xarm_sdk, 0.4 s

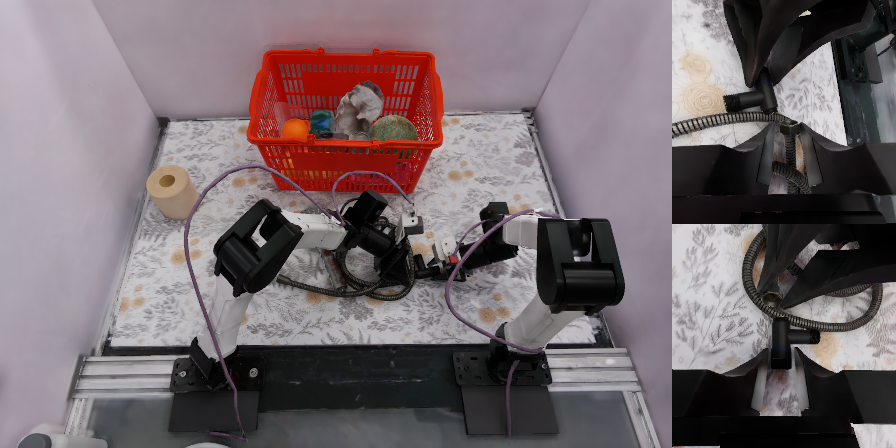R 229 -191 22, -2 83 -56, 97 16 20, 32. L 213 -122 35, -33 -83 -44, -87 10 48, 32. Camera -185 28 947, 51 1 -86, -1 -100 -3
right.set_servo_cartesian([228.9, -190.5, 22.5, 160.4, -53.9, 115.5])
right.set_gripper_position(306)
left.set_servo_cartesian([212.6, -121.9, 35.2, 133.1, -49.4, -57.2])
left.set_gripper_position(305)

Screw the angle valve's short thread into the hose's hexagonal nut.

right.set_servo_cartesian([229.2, -190.2, 22.3, 160.3, -53.9, 115.5])
right.set_gripper_position(0)
left.set_servo_cartesian([208.4, -118.2, 31.1, 131.9, -48.1, -56.4])
left.set_gripper_position(0)
